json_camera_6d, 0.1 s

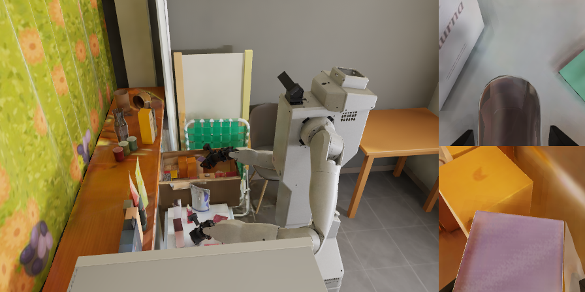R -95 102 2029, -73 28 62, 43 -52 74, 63. L -118 462 1658, -35 40 85, 79 -36 50, 45. Base. Head 0 41. Camera 1373, 0 -83 -56
{"right": {"position": [-0.095, 0.102, 2.029], "rotation": [-0.528, -0.809, -0.260, 0.429, -0.518, 0.740], "gripper": 0.063}, "left": {"position": [-0.118, 0.462, 1.658], "rotation": [-0.507, -0.841, 0.187, 0.786, -0.363, 0.500], "gripper": 0.045}, "base": [0.000, 0.000, 0.000], "head": [0.000, 0.722]}

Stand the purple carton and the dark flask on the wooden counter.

{"right": {"position": [-0.097, 0.102, 2.029], "rotation": [-0.526, -0.810, -0.260, 0.428, -0.517, 0.741], "gripper": 0.023}, "left": {"position": [-0.120, 0.462, 1.659], "rotation": [-0.504, -0.844, 0.185, 0.787, -0.359, 0.502], "gripper": 0.000}, "base": [0.000, 0.000, 0.000], "head": [0.000, 0.721]}
